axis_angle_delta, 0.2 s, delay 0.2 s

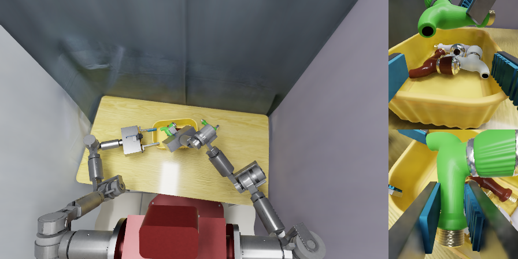R 468 75 111, 42 40 -81, 63 -77 -5, 20. L 473 161 73, 27 -95 -13, -96 -28 0, 74. Camera 76 -43 1124, 39 0 -92, 3 -100 1

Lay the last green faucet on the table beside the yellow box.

right position: 0.0 -0.5 0.3; rotation: 0.85 0.10 -0.52 0.5; gripper: 0.0
left position: -0.2 0.1 -0.6; rotation: 0.99 -0.03 -0.15 2.2
